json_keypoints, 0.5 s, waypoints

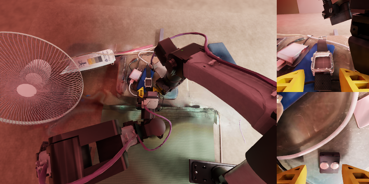R 333 -93 21, 1 0 -100, 69 -73 1, 39. L 306 -12 30, 99 7 -10, 7 -100 -3, 39. Camera 153 1 544, 26 5 -96, 11 -99 -3
{"right": {"points": [331.4, -93.2, 141.3, 312.2, -71.5, 21.1, 353.0, -114.6, 21.5]}, "left": {"points": [186.8, -20.7, 41.3, 307.9, -41.6, 28.9, 303.8, 17.5, 30.5]}}

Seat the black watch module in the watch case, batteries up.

{"right": {"points": [333.9, -97.1, 135.1, 313.4, -76.7, 15.0, 353.2, -119.4, 15.1]}, "left": {"points": [186.1, -21.0, 36.0, 307.3, -42.1, 24.1, 303.3, 16.7, 25.3]}}
